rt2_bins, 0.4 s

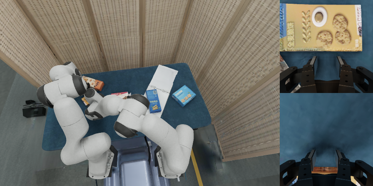R 410 348 22, 21 16 -97, -62 79 0, 36. L 524 455 21, -24 -18 -95, -62 78 1, 35. Camera -118 -22 1135, 50 -1 -87, -1 -100 1

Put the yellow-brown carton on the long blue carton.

0 130 132 128 130 126 131 149 129 126 129 128 125 128 149
